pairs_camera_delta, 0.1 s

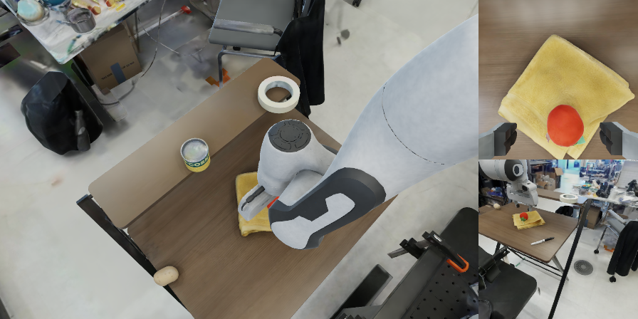R 82 89 759, -1 46 89, 75 -59 31, 78. Camera 812, -1 -46 -89

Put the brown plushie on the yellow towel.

position x=-51 y=+18 z=-64 rotation rx=-0.5 ry=-4.9 rz=-11.6 grip=-1
